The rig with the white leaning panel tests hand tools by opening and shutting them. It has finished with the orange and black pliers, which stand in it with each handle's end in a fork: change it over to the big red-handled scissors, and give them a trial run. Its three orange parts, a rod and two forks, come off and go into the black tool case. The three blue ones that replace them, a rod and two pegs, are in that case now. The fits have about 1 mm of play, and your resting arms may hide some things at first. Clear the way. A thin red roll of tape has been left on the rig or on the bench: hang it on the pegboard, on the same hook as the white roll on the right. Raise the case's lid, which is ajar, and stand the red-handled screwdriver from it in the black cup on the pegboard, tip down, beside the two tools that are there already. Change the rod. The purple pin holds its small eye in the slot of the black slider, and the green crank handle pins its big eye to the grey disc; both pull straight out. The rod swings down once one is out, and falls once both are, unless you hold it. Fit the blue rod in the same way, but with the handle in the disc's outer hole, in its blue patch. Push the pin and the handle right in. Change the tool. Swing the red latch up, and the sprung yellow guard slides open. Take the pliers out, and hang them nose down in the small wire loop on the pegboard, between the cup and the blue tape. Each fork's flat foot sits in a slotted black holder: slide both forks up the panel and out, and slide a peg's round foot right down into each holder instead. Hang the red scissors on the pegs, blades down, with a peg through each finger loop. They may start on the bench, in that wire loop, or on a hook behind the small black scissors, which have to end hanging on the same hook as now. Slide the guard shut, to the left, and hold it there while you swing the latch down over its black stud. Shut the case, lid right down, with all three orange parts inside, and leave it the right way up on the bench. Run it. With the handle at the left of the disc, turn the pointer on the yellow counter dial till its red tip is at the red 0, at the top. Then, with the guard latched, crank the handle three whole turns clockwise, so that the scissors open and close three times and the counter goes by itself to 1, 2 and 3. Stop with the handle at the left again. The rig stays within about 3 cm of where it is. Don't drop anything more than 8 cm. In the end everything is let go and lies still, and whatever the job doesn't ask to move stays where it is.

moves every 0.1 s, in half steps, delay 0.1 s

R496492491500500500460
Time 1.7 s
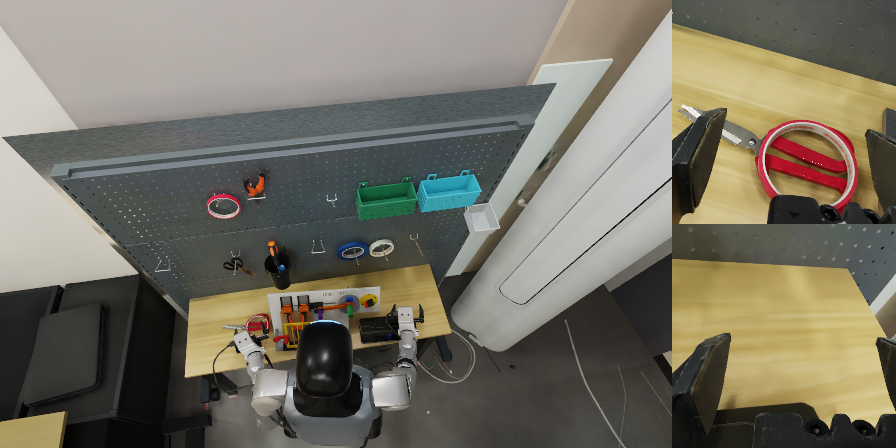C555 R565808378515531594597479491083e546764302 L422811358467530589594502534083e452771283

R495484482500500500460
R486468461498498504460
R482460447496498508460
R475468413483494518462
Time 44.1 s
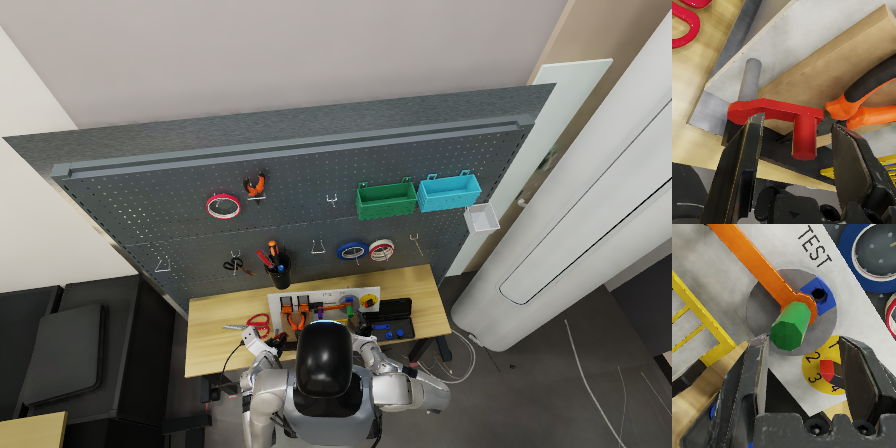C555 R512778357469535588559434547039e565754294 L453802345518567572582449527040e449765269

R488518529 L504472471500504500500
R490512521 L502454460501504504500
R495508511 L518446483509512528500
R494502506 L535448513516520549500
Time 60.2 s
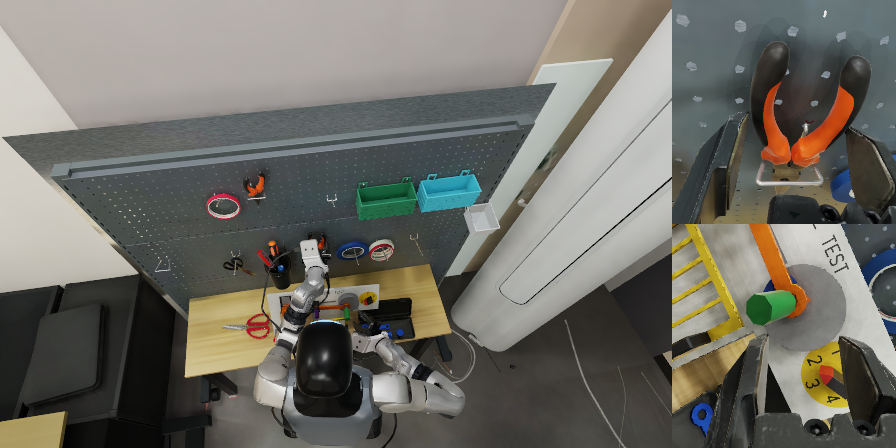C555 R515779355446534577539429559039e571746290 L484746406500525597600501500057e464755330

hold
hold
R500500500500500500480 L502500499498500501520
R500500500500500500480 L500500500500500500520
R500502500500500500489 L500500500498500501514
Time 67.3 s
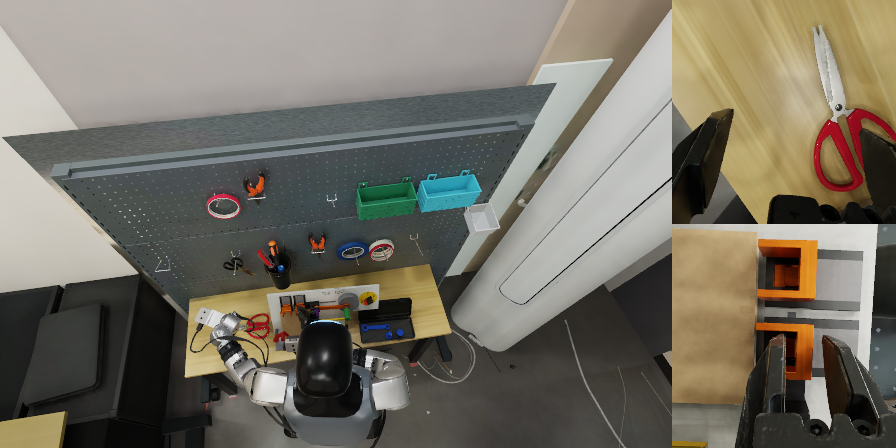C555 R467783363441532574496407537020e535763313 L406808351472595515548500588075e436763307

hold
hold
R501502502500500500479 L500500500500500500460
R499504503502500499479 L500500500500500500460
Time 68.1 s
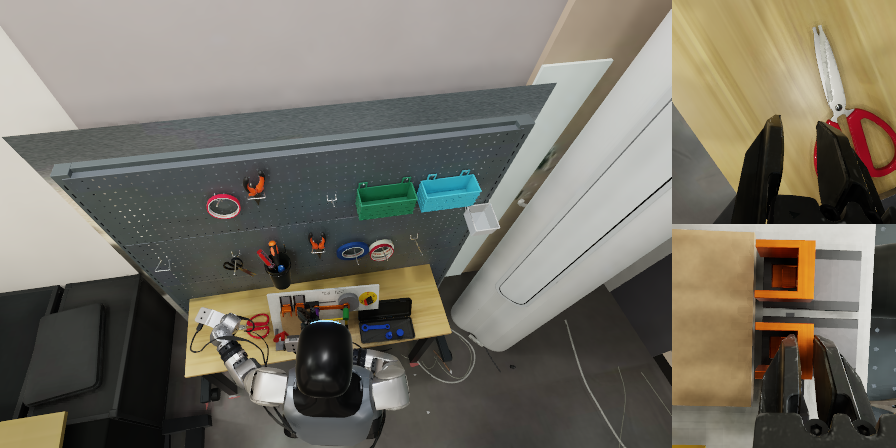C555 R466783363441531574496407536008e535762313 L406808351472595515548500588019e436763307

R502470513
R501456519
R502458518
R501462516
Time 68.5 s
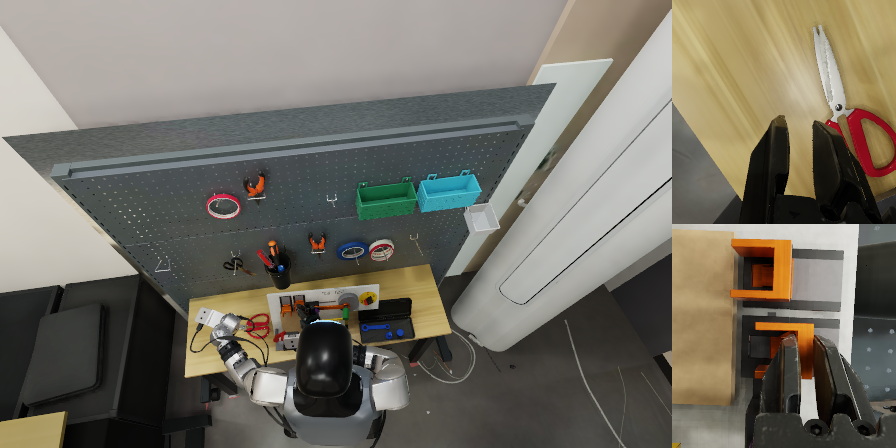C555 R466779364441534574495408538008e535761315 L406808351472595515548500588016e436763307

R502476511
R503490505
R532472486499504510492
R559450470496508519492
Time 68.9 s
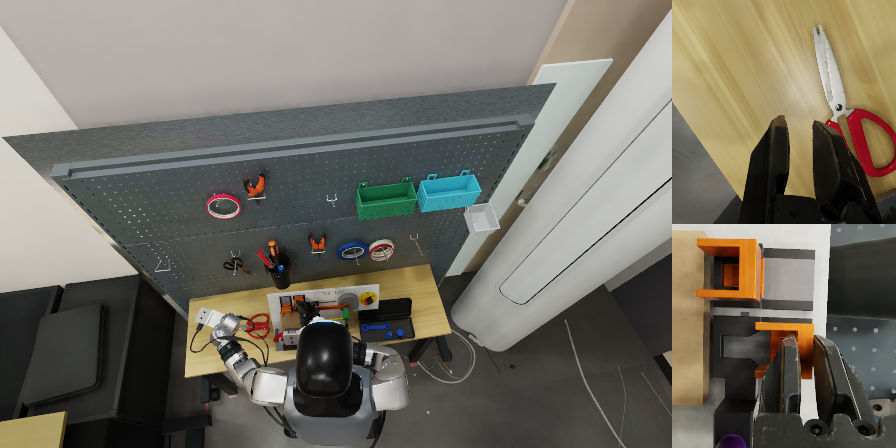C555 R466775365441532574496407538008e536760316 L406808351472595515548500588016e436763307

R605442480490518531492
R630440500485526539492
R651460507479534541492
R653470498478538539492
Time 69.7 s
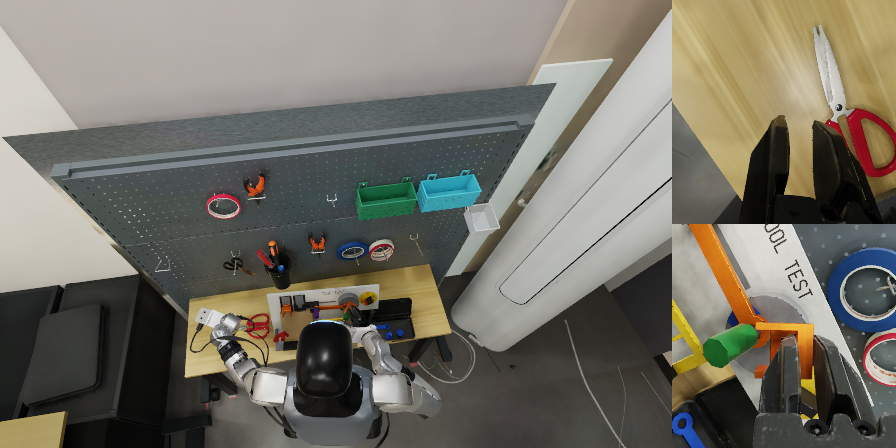C555 R513773360464538585547429552008e559759289 L406808351472595515548500588016e437764307

R631586499453562534492 L534528508
R626604505447564536492 L548540514
R615622510440566540492 L554546516504498502500
R610632513439564541492 L553546518505498504500
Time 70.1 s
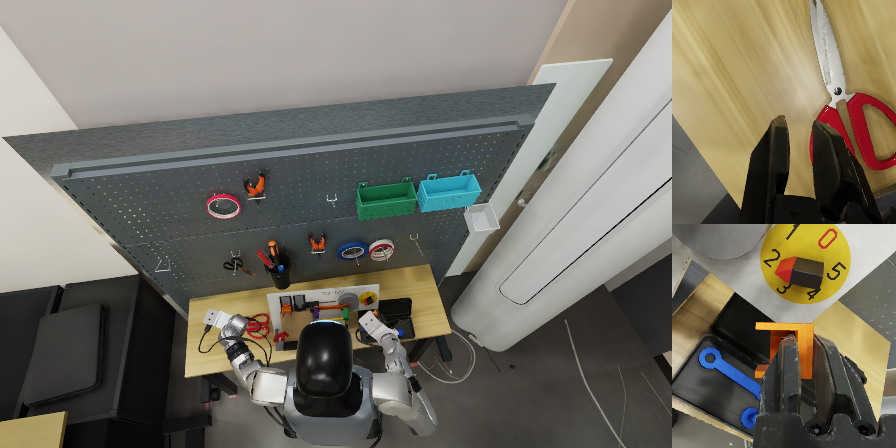C555 R536787361486556582578456544008e556761282 L412814352473595514548500588016e440766306

R593624517442556539492 L543544514
R584616514445548537492 L535542513
R568596508453538531492 L523534506
R557580505462532526492 L519526504
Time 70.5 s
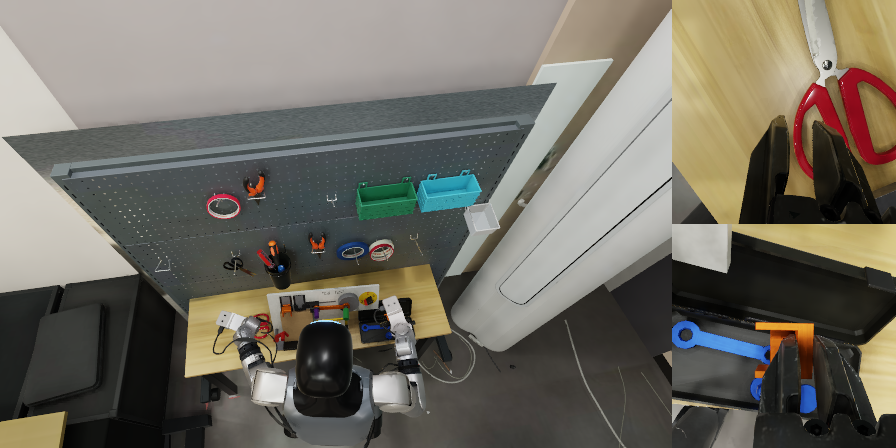C555 R551806366495576564596486524008e552764293 L419821354472595516547499588016e445768306

R539558500472522519492 L512512507
R531540499480514513492 L509506506
R518522495490506507492 L506502506
R512508497 L506500506
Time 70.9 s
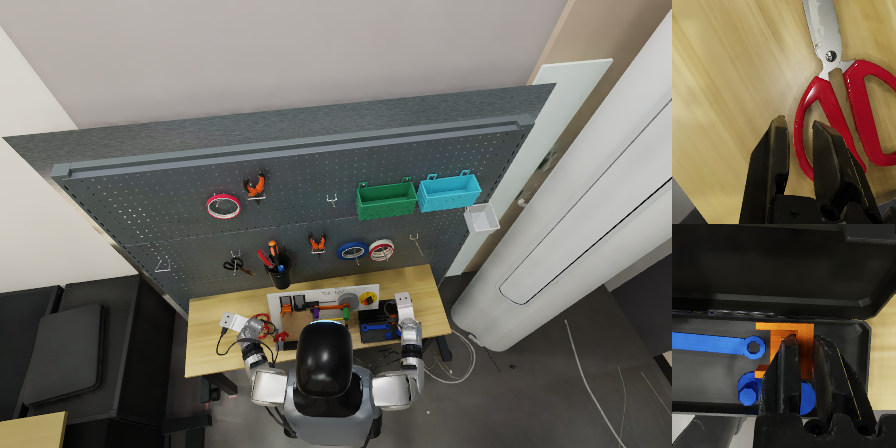C555 R557815367494585552599500512008e552762302 L420824353471595515546500589016e446768306

R504500499 L506498506
L506498506
L506500506
R503498501 L506500506
R503498501 L506498506
L506498506
L506498506
L506500506
L506498506
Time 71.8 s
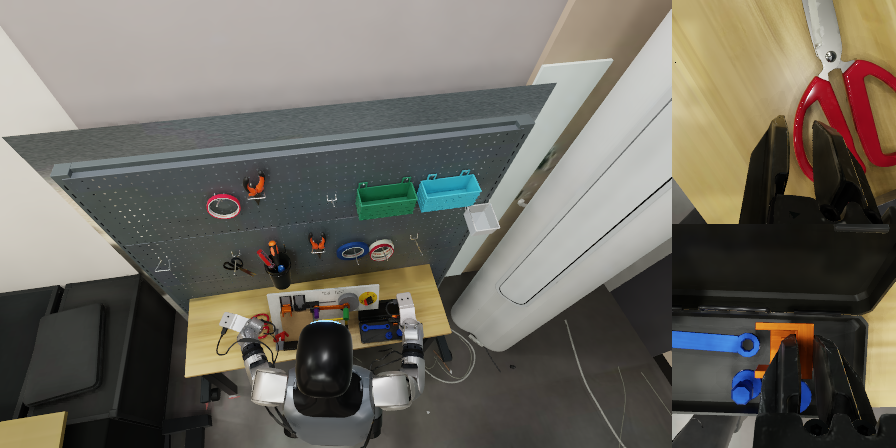C555 R558816367494585552599501511008e552762302 L420824354471594515546500589016e446768306

L506498506
L506498506
R502504499 L506504506
R502508499 L509510506
R503516498500502500492 L506516506
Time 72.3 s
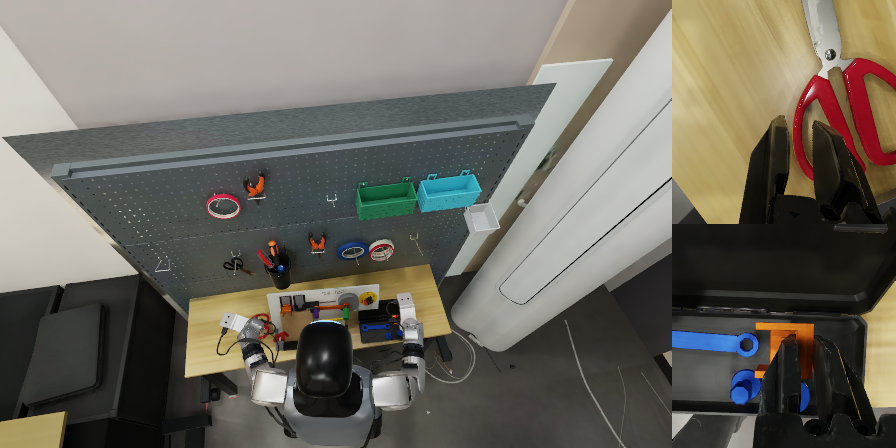C555 R558816367493585552599501512008e552762302 L420824354471595516547499589016e446768306

R501520497 L507518503
R499528498 L507520503
R498532501 L504520502501502502500
R499534503 L504520502
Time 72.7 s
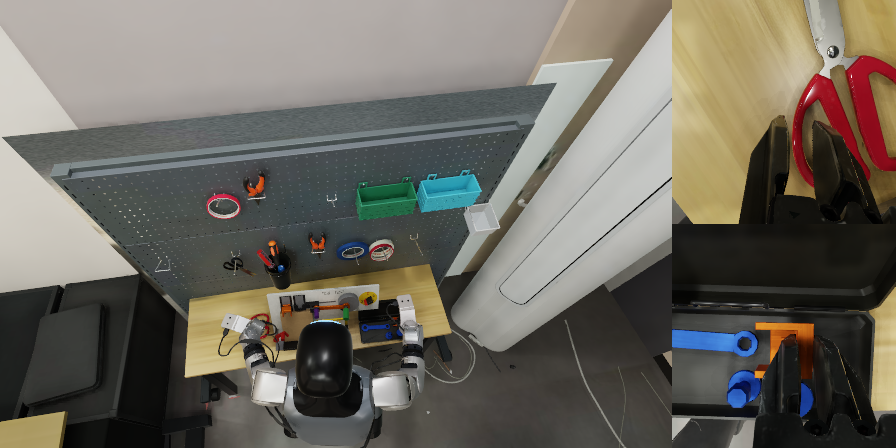C555 R558820366493585552599502511008e552762303 L421827354471594516547499588016e447768307

R500536500 L502520503
R498530497 L499516503
R498524497 L499514503
R497514499 L498508501
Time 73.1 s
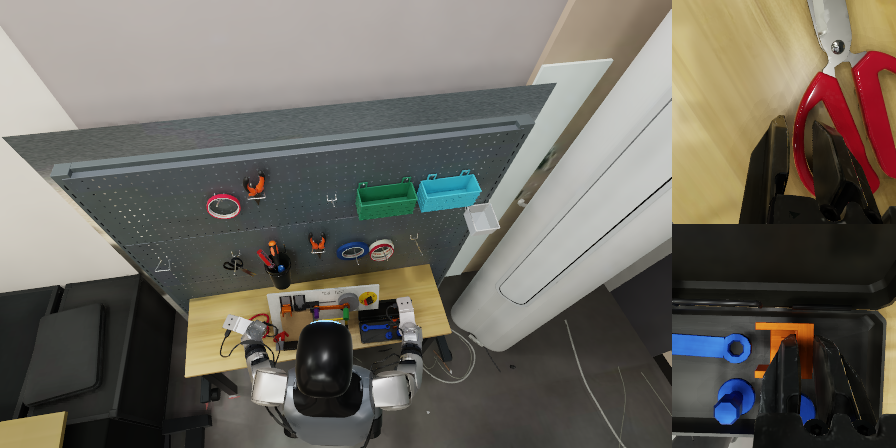C555 R559825366493585552599502510008e551762305 L421830354471594516547499588016e447768308

R497508499 L501506502
R496506498 L503506498
R495506496 L504506495
R497506495 L504506495
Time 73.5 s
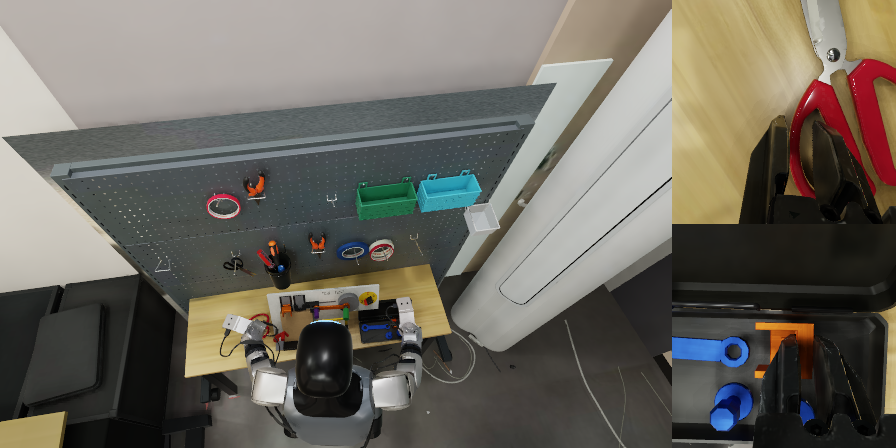C555 R559825367493585553599501511008e550762306 L421830355470594517547499588016e446768308

R495504496 L504504495
R495504496 L504506495
R495506496 L504506495
R497506495 L504506495
R495506496 L506506494
R497504495 L506506494
R497506495 L504504495
R495506496 L504504495
R497504495499500498528 L504506495499500498484
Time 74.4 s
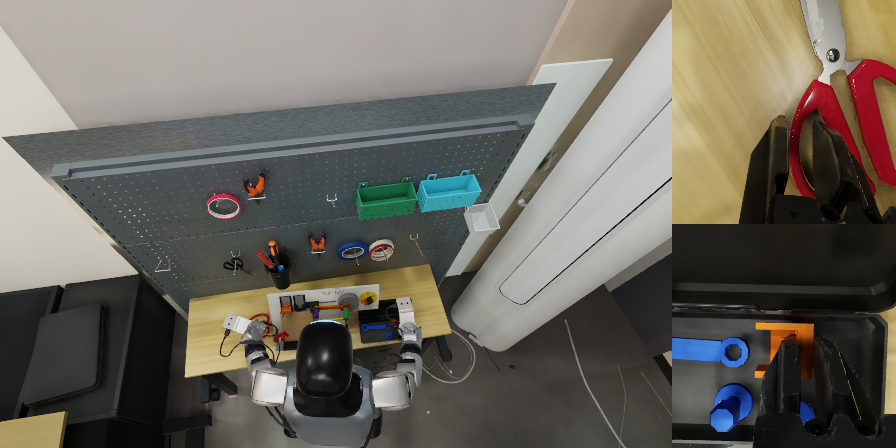C555 R559825367493585553599501511008e550762306 L421830355470594517547499588016e446768308

R498504497499500498528 L504506495499500498484
R497502499500500500521 L506506498499500498492
L505504497499502498492
R498492494 L506504491499496498492
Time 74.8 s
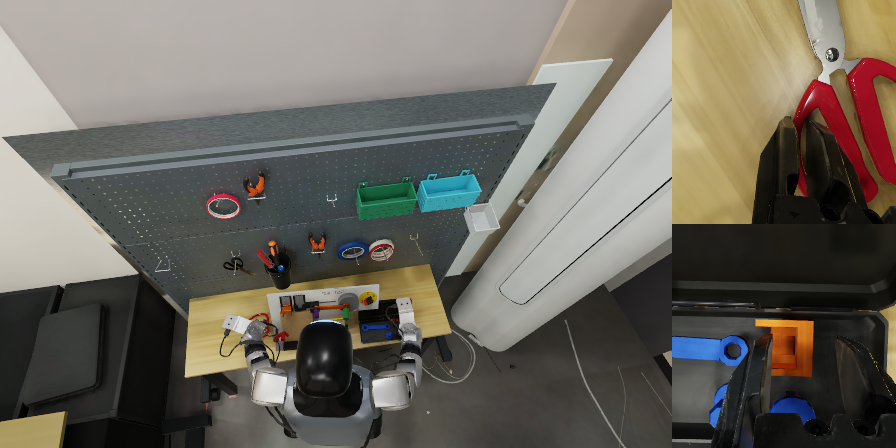C555 R559825367494585553599501510035e550762305 L420830355470594517547499588009e447768308

R501480487 L506502484499492498492
R502468474493490497500 L508502476499484498492
R502462467488482496500 L507502471499478498493
R498470461480468492500 L506500462501468497493
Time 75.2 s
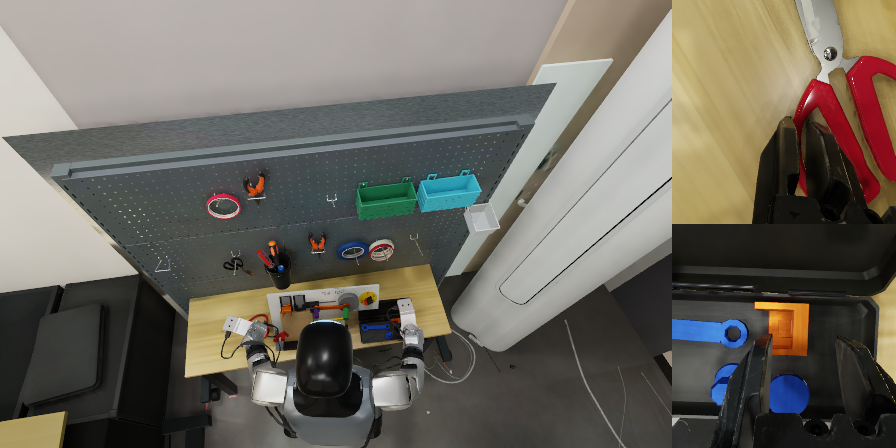C555 R560822364493586551599500513035e552762302 L421830353469594516543499590008e448769306

R492484455473458492500 L506500455501464497493
R494494458473460492500 L507500452499462498493
R498500461474466491500 L506500455499462498493
R495500474484476494500 L504500456499462498493
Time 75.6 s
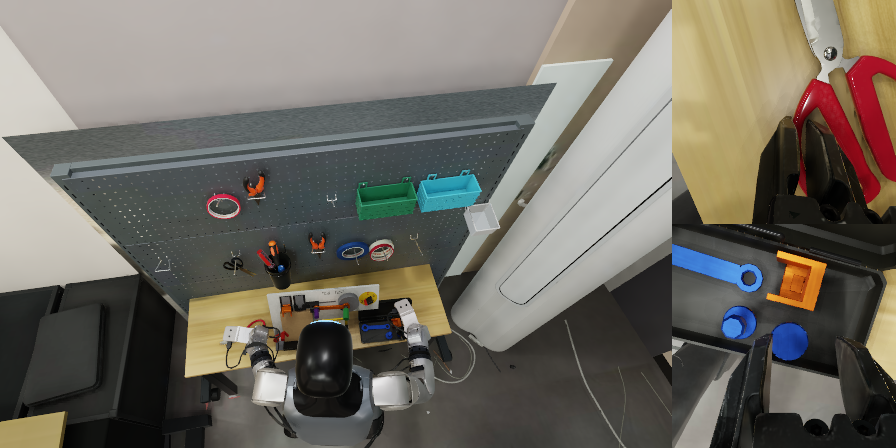C555 R559819357487592536594499535035e558759300 L422830346466594509525499597008e452771302

R499500481489484495500 L503498457500462500493
R501500490493492497500 L503498457500462500493
R502500496 L504498459502462499493
R503500498 L504500463502466499493
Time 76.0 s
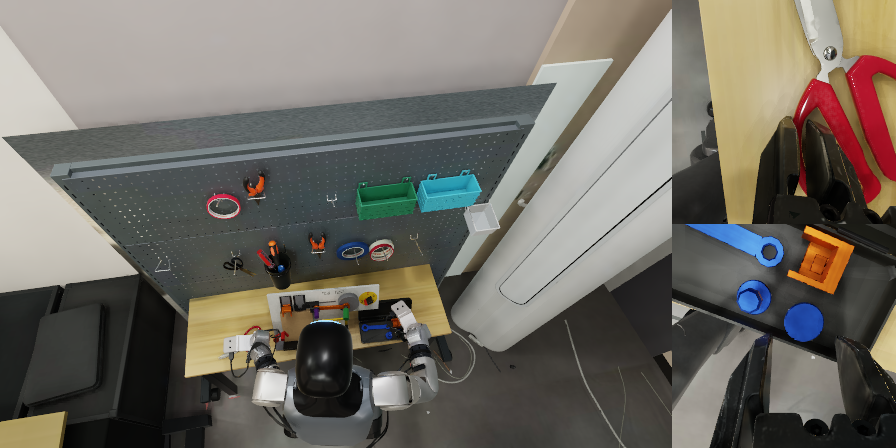C555 R559819354486595529590500544035e560757301 L423830339465594502503500600008e457772299

R506500498 L502498467502468499493
R506500498 L503498476500478500493
R506500498 L502498482500484500493
R506500498 L502498492501490502493
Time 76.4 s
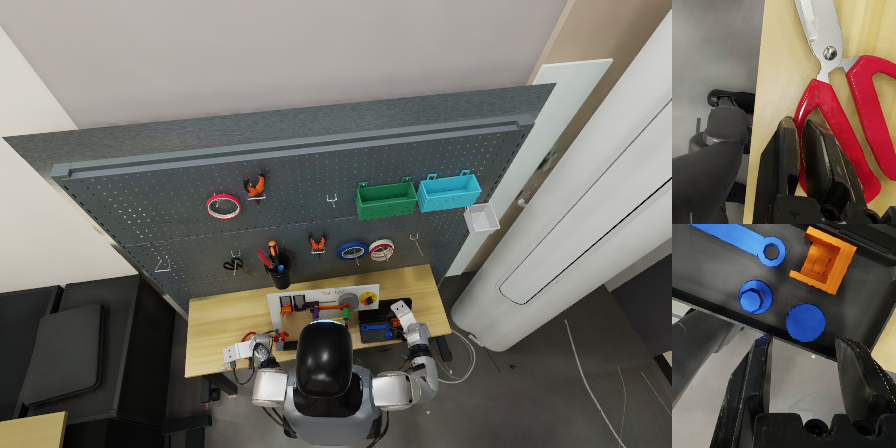C555 R558819354486595529590500544035e560757301 L423830334466594496487500599008e460772297

R506500498 L499498496
R506500498
R506500498
R506500498
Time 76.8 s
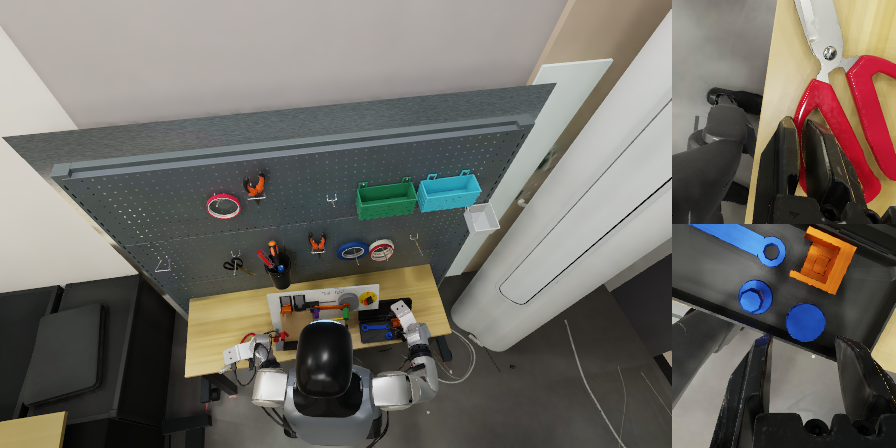C555 R558819354486595529590500544035e560757301 L423830333466594495484499599008e460772297

R504500499
hold
hold
hold
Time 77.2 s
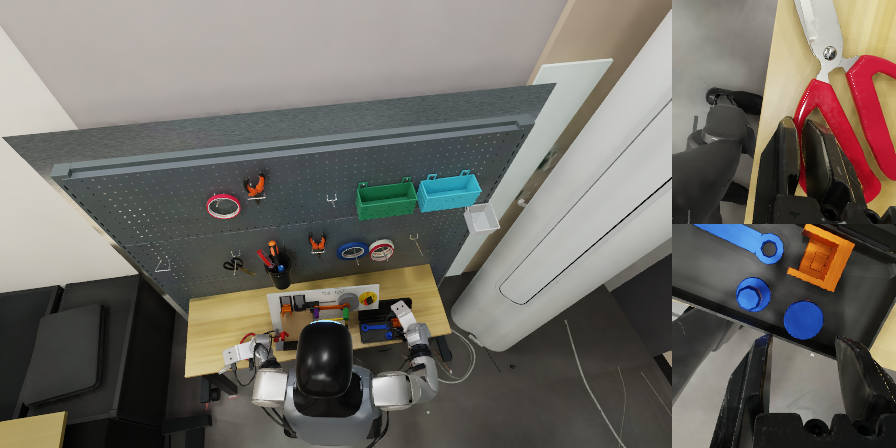C555 R559819354486595528590500544035e560757301 L423830333465594495484499599008e461772297

hold
R501506502 L501500502500502500514
R501512504 L501500502500500500508
R497520507 L498492501500500500505
R493524507501498502500 L494484502
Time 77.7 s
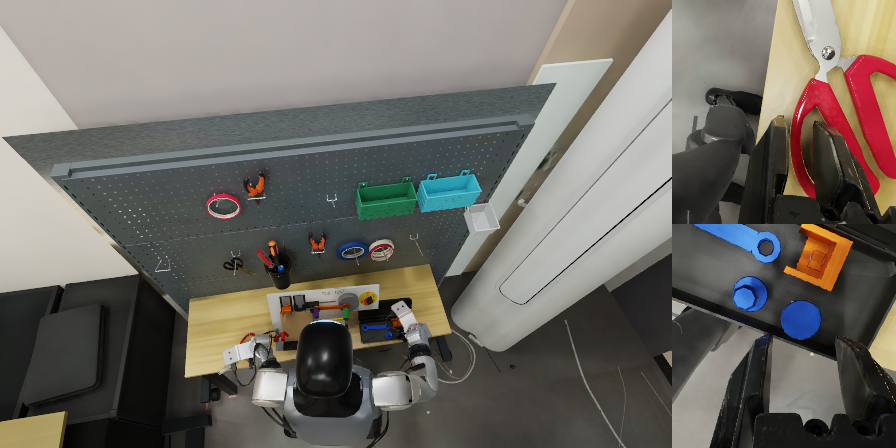C555 R559820354487595528590500544035e559758302 L423830333465594495483499599016e460772297

R492530506 L486470507
R492532506 L479460509
R491528504 L475458512
R492524503 L478460517
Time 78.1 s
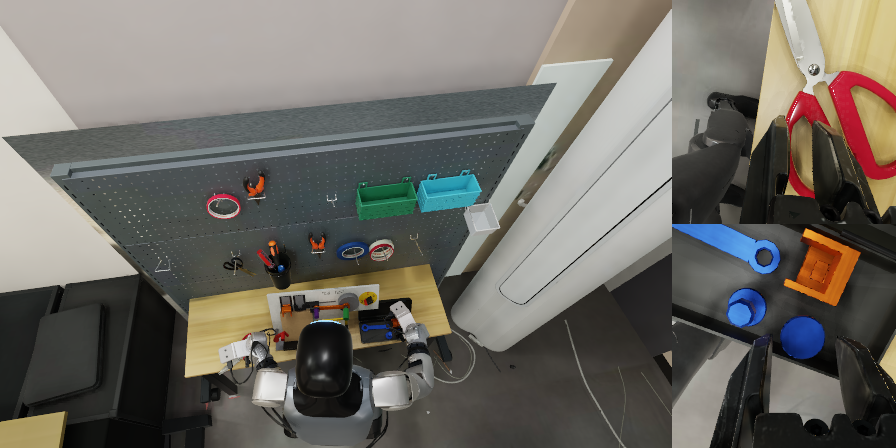C555 R559824356486595529590500544035e557758304 L420825334464593494483500599016e459772297

R494516502 L485470513
R494510502 L489480509
R494504499 L497490507
R493504500 L499494506
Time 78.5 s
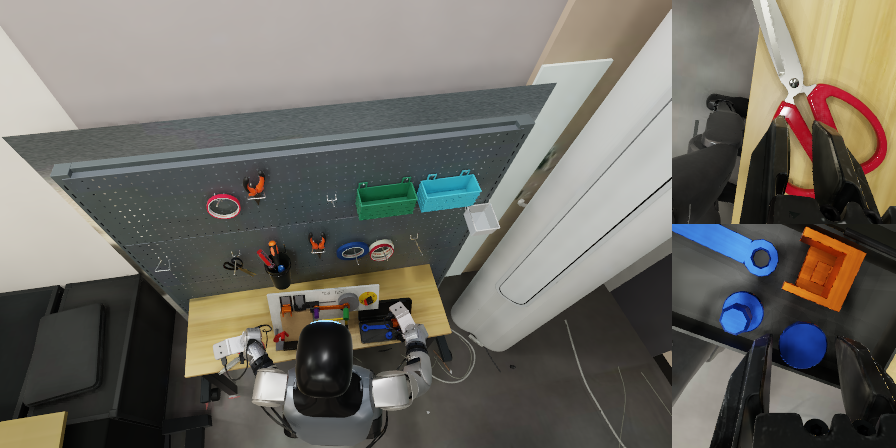C555 R559826356486595529590500544035e556759305 L417820335465593494483500599016e457772298

R493502500 L501498504
R493504500 L501498504
R493502500 L501500504
R494502499 L501500504
R493502500 L501500504
R493502500 L501498504
R494504499 L501500504
R494502499
R494504499
R494502499
R494502499
R493502500
R494502499
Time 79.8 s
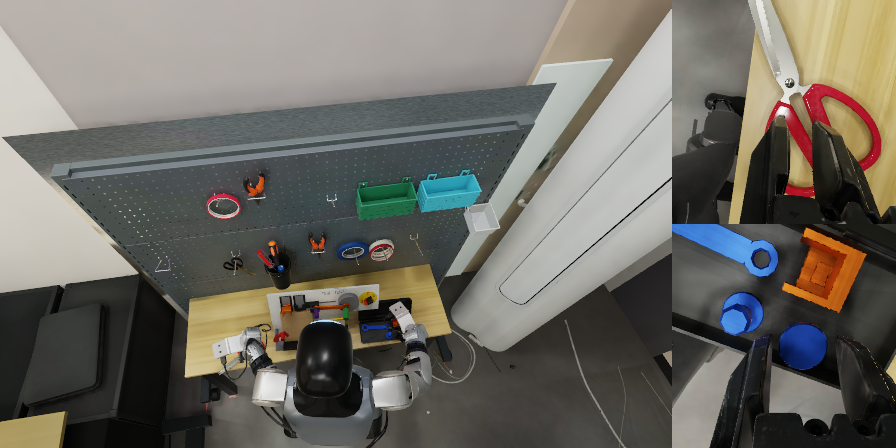C555 R559826356486595529590500544035e556759305 L417820336465594495483499599016e457772299

R494502499
R494502499
R493502500500498500478 L500498500500500500510
R491502501500496500478 L500498500500500500510
R493502500500496500488 L500498500500500500506
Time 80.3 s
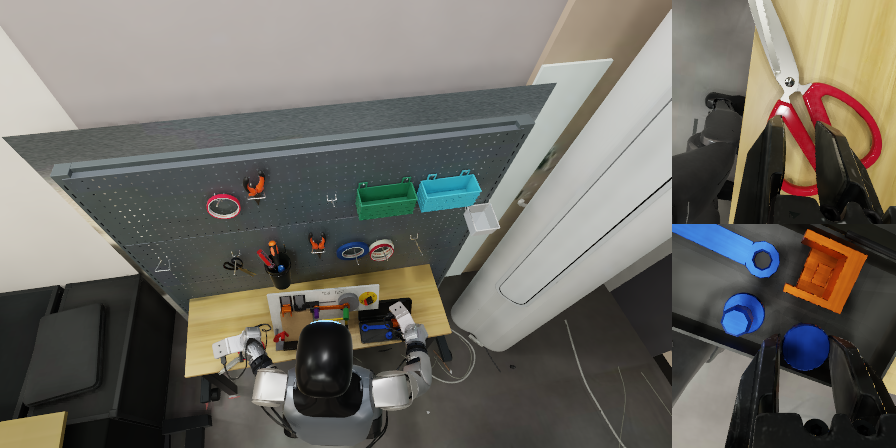C555 R558826356486595529590499544025e556759305 L417820336465594495484499599022e457772299

R496502501500498500489
R496488501498498501489 L502496503507506500500
R497476499498498501489 L506492506513514498500
R494444499502498503490 L518480512531530496500
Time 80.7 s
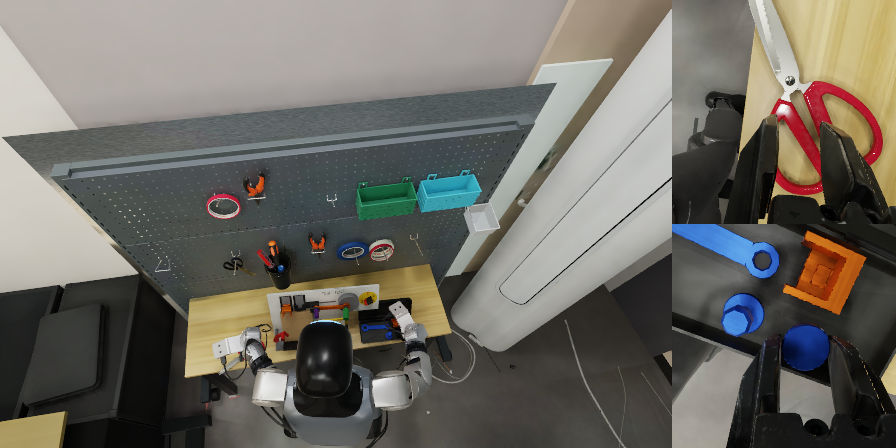C555 R558825356487595529589499545025e557758305 L417820335466594497485498599025e457772297

R490422499504496507490 L530470516544542494500e515502437
R452392493521480534490 L548450525563558489500e511496416
R416378486533464560490 L558434533572568485500
R382370483543454575490 L570414533578574479500
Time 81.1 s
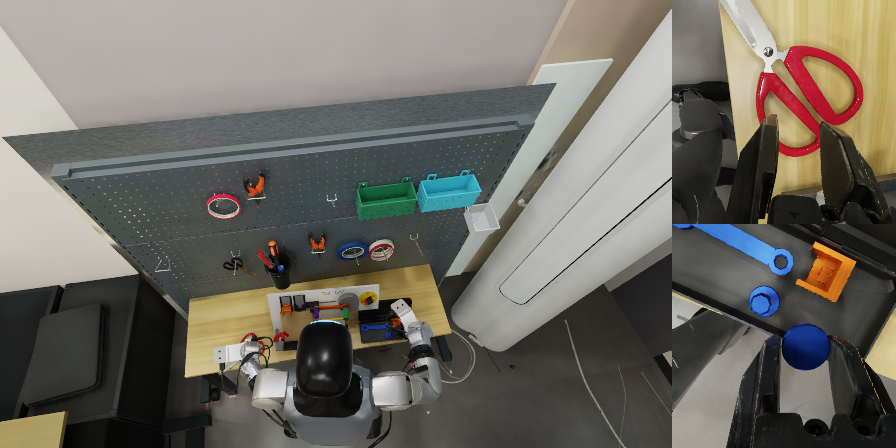C555 R555813353476592531586505551025e562756298 L423815337474592529510473596025e458772286

R365362489545450578490 L581404535581576474500
R360364485546452575490 L592394530580576468500
R361368483543456572490 L595390523577574468500
R359370484542458570490 L596386517575574464500
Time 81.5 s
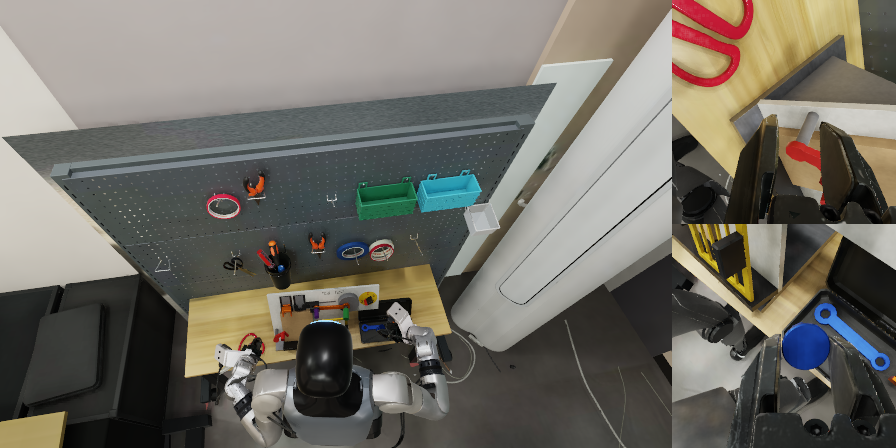C555 R533792350431562536561524576025e564756289 L436800342510569572540431560025e452768273

R363370486543458568490 L594390511569574463500
R366372491545458564490 L590392505565576464500
R367376493548456561490 L588396501563576465500
R380390494544460555490 L587400500559576465500e440486543
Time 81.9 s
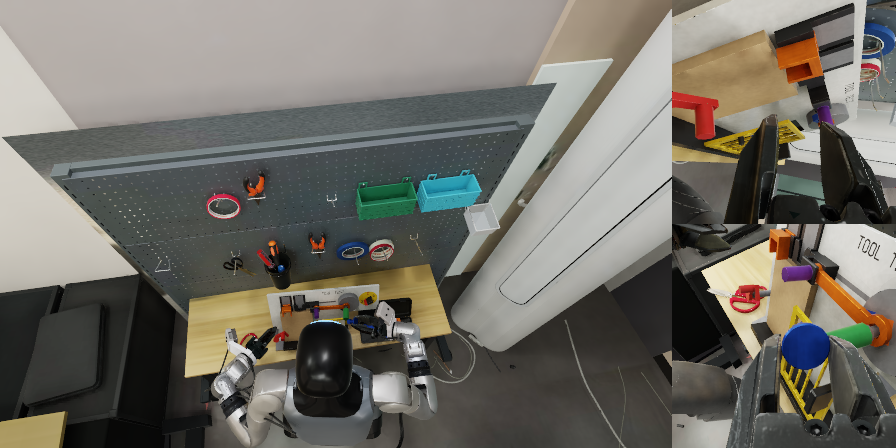C555 R509770349406521527531519593025e557761291 L453779345558526577538408503025e443765274

R393404495539464551490 L582406500557572467500e446486556
R413428496528472542490 L570416501552564470500
R425442495523476535490 L563426501546556472500
R446464495514484524490 L548444499536544478500
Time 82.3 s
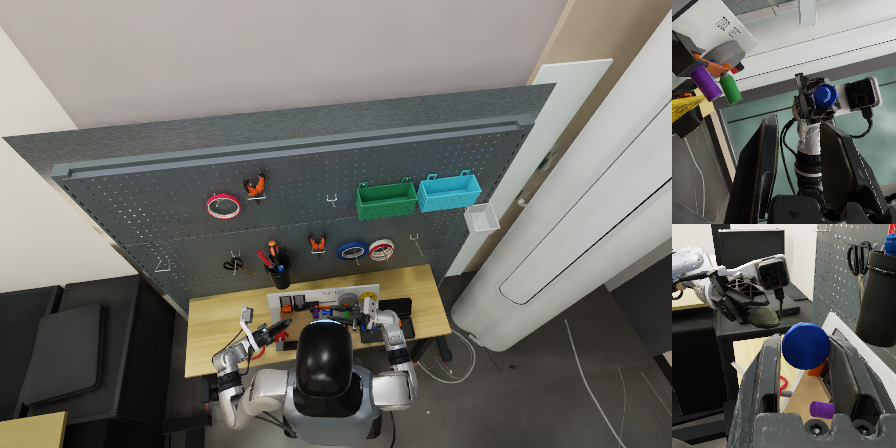C555 R491753349401490510509502600025e547765300 L468761346588489546511410458025e434764285

R461474495509488518490 L538454499531536482500
R479488495504492509490 L523470499521522488500
R487492494502494506490 L514480500516514492500
R494496494 L506490501507506496500
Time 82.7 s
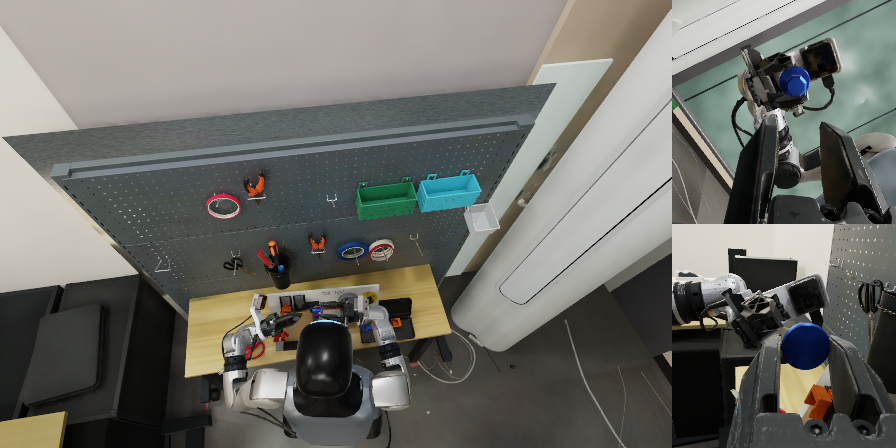C555 R486750349402481503504497600025e543765303 L475753346594473523491419443025e433763294

R494494494 L499496503
R494494494 L495498503
R494494494 L495498503
R494494494 L495498503
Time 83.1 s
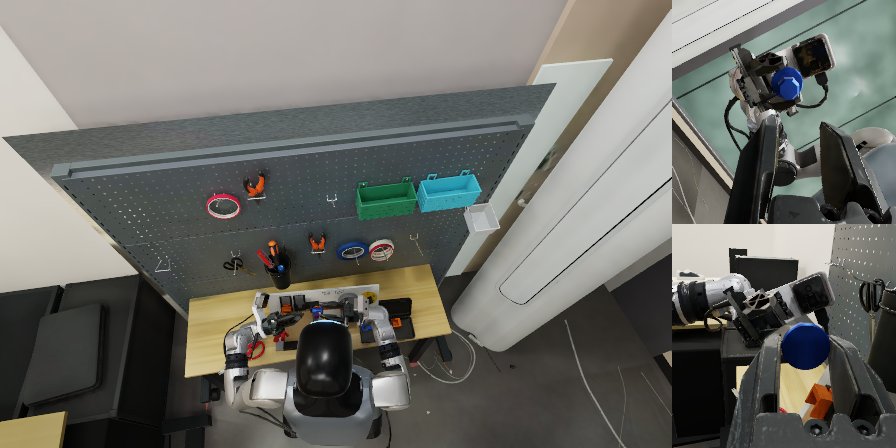C555 R485750349402481503504497600025e543765304 L475753346594472520488420441025e433763295

R494494494 L495498503
R494494494 L495500503
R495494496 L495498503
R496494498 L497498502
R497496499
L497498502
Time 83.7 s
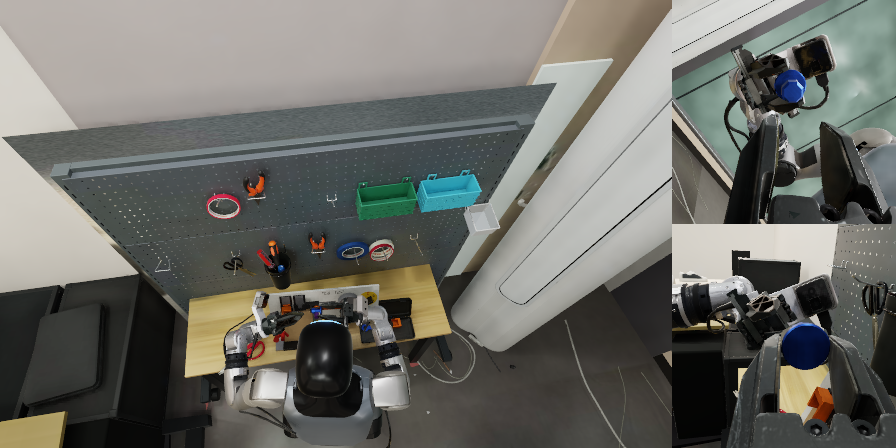C555 R485749349402480502503497600025e543765304 L475753346594472520488420442025e433764296

L496498501
L496498501
L502496503497498499500
L511496505492498498500
L524488508482500495500
L533482509476500492500
L538480510481500493500
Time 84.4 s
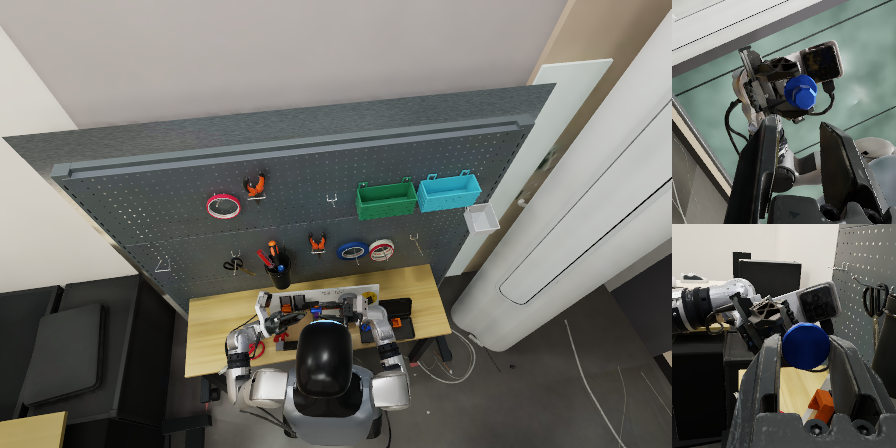C555 R485749349402480502502497600025e542765304 L478753347594473523489415448025e435765296

L537480509487500494500
L531482506e507502507
L524484503e497498502
L513488501
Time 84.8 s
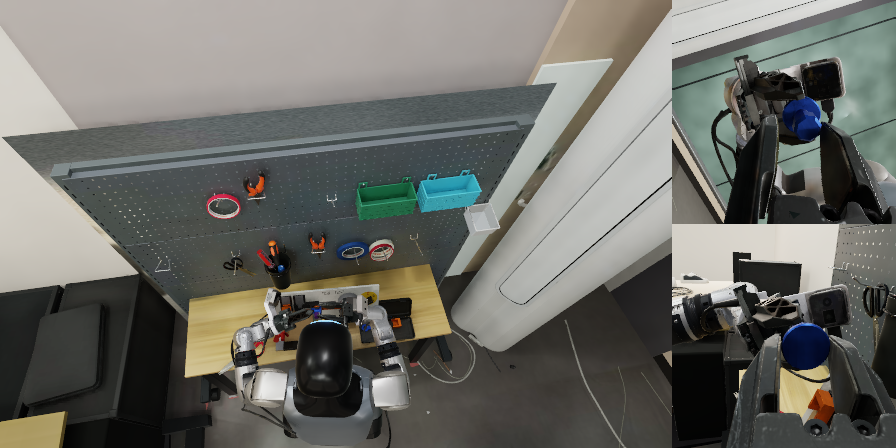C555 R485749349402480502502497600025e542765304 L484751349593474525488411455025e439767299

L507492500
L502494499
L500494500
L499494498
